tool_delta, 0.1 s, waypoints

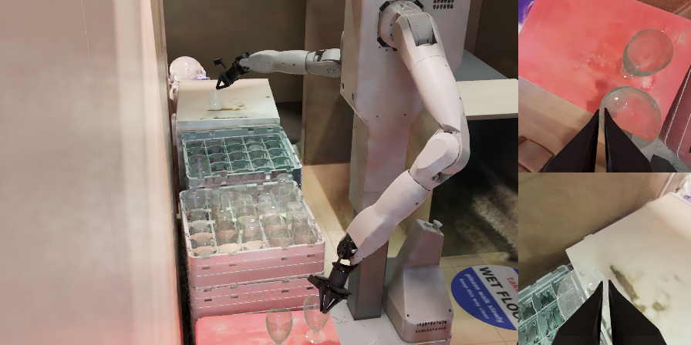R -197 1038 2976, -66 70 27, 44 7 90, 9. L 209 1326 1648, -38 88 -30, -52 7 85, 8. Base. Camera 1381, 0 45 89, 100 0 0

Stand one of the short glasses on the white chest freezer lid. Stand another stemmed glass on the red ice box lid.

R502515510498500503491 L495502515500500500492 B500500500
